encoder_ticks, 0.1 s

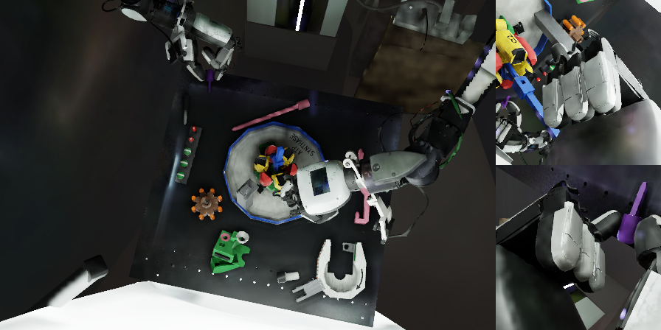R joints -85 -51 46 -40 64 -119, 246 -175 11, 48 11 -87, 21 -98 0, 14, tips 20 91 71, 20 52 75, 16 74 8, 35 72 0, 52 73 -14. L joints 9 -69 88 -69 44 154, 498 105 127, -31 -25 -92, 52 -85 6, 89, tips 30 -127 71, 26 -12 75, 20 -72 11, 36 -69 -3, 50 -67 -14. Camera 735 22 1182, -25 -5 -97, -22 98 0
1081,1468,2575,1589,2778,694,14,20,91,71,20,52,75,16,74,8,35,72,0,52,73,-14,2149,1263,3055,1263,2547,3802,89,30,-127,71,26,-12,75,20,-72,11,36,-69,-3,50,-67,-14

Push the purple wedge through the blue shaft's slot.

1087,1462,2576,1587,2765,702,0,20,91,71,20,52,75,16,74,8,35,72,0,52,73,-14,2149,1263,3055,1263,2547,3802,95,30,-127,71,27,-13,75,21,-72,11,36,-69,-3,50,-67,-14
